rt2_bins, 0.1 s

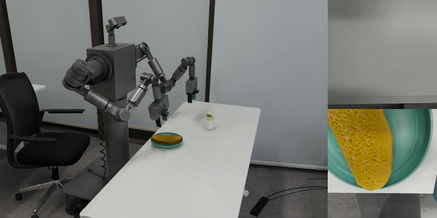R 342 -63 168, 5 26 -97, -16 -95 -26, 59. L 395 405 168, 3 -3 -100, 1 -100 3, 82. Camera 951 -1673 877, -33 88 -34, 94 35 0

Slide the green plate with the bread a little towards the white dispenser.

0 128 125 117 129 126 128 127 128 128 128 128 128 128 0
